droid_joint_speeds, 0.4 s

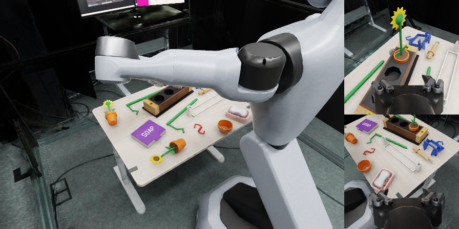R joints -132 23 88 118 36 -32 -57, 309 -346 212, 32 46 -83, 78 -62 -4, 90. L joints 152 42 -89 -95 -83 15 1, 555 68 145, 40 -55 -73, -80 -60 1, 84. Camera -252 611 825, 62 -41 -67, -56 -83 -1

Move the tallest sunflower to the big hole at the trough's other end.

[0.00, 0.00, 0.00, 0.00, 0.00, 0.00, 0.00, 0.00, 0.09, 0.28, -0.07, 0.27, -0.09, -0.02, 0.00, 0.08]
